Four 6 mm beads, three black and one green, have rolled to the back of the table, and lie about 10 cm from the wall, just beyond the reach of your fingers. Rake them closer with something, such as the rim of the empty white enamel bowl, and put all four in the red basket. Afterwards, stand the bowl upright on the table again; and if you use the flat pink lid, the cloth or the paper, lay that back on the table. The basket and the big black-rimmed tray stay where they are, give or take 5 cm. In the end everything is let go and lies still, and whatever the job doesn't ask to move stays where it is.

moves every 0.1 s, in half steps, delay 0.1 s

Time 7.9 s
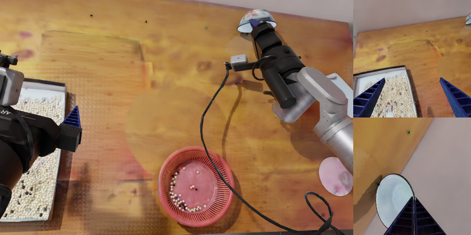C568 R586655379482540590444420524003e622604257 L469623298517560578598499479104e457594181

R502500443
R502500443
R502500446
R501500450
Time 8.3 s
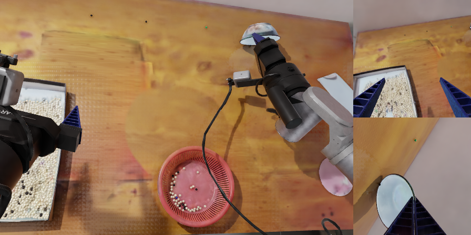C568 R587655366482540590444420524003e630607247 L469623298517560578598499479104e457594181

R502500458e528500474
R502500466e523498480
R500500474
R499500479
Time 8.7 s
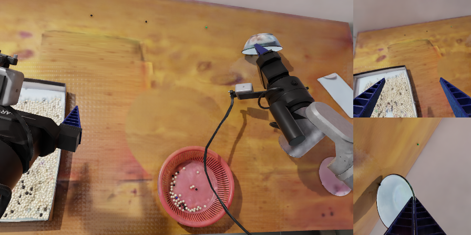C568 R587655359482540590445420524003e635608237 L469623298517560578598499479104e457594181

R510492372
R520482263
R505478343
R490462484
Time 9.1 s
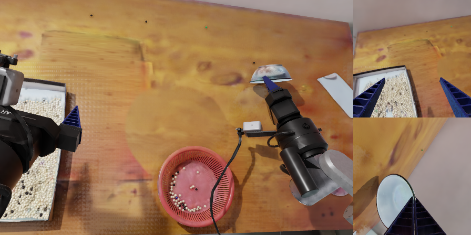C568 R590654329482542589444421526003e642608223 L469623298517560578598499479104e457594181

R467456568503494500498
R445474582500490500498e497490607
R431480596500486500498e485484626
R426484602500484497498
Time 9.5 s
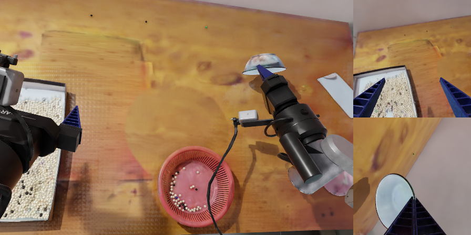C568 R580648344476542588444420523003e641606235 L469623298517560578598499479104e457594181

R424490606500486497498
R422494604498486499498
R426504602497486498498e436458610
R429506605498486496498e422452604
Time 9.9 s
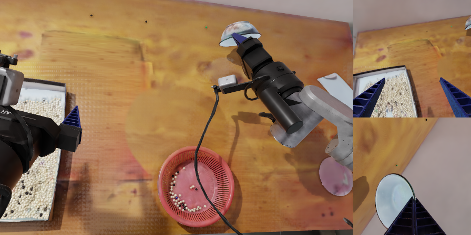C568 R564647365467543584442421518003e629601257 L469623298517560578598499479104e457594181

R441508591501488496498
R452510577500492497498
R471510553498494499498
R480502541
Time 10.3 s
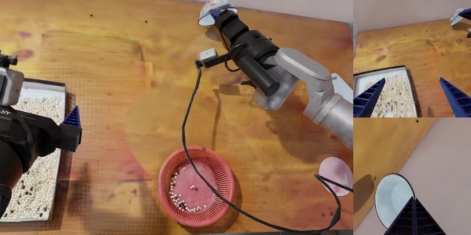C568 R552649380461544581440421514003e615595270 L469623298517560578598499479104e457594181

R495502522
R498498509
R503498502
hold
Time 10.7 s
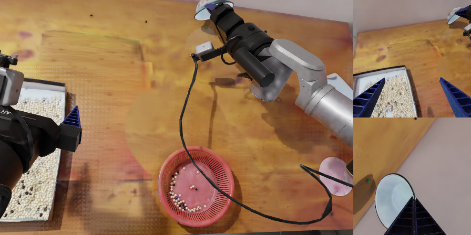C568 R552650383461545581439422514003e609593272 L469623298517560578598499479104e457594181

hold
hold
hold
R500510503496500502498
R500522503490502503498
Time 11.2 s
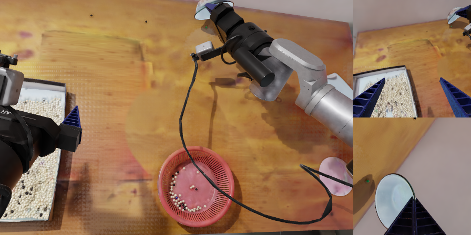C568 R552650383461545580440421515003e608593272 L469623298517560578598499479104e457594181

R502528501493502502498
R500524500
R506518489
R511510480
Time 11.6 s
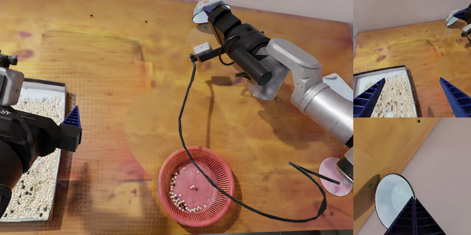C568 R552654383461547579441421517003e605593272 L469623298517560578598499479104e457594181

R509506469
R507506459
R510506449
R512504443
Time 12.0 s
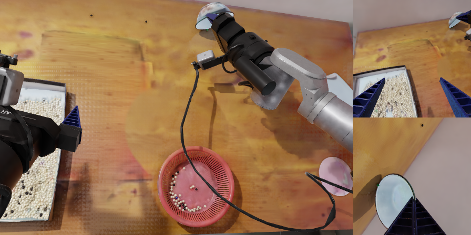C568 R554654377461547580441421517003e614596269 L469623298517560578598499479104e457594181

R512504443
R512504443
R512504443
R512504443e545506472
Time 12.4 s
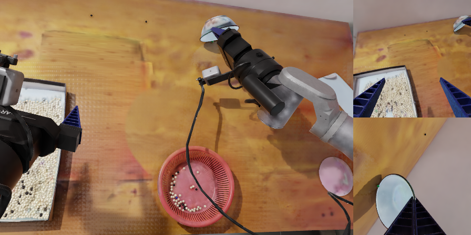C568 R557654365461547579441421517003e626599262 L469623298517560578598499479104e457594181

R511504445e541504474
R512504446
R509504456
R507504465
